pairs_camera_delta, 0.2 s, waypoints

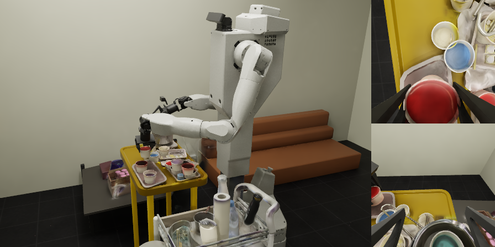R -194 -44 2193, -88 45 -16, -33 -33 89, 89. L -238 155 1998, -9 77 63, 96 -10 27, 63. Camera 937, 0 -94 -34

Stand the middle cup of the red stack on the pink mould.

R: position x=+0 y=+0 z=+0 | L: position x=+0 y=+10 z=+4 rotation rx=-0.1 ry=-0.4 rz=+0.2 grip=-1
